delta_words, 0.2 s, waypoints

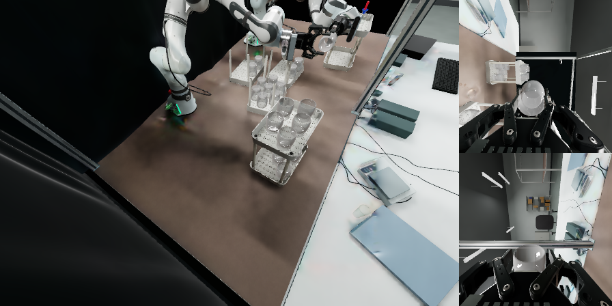R 443 461 943, 89 0 -45, 0 100 0, 86. L 472 460 998, -54 0 -84, 0 -100 0, 61. Camera 861, -6 82 57, 100 7 0

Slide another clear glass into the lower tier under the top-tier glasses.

R right 0 tipaway 0 close 41 L right 0 close 40
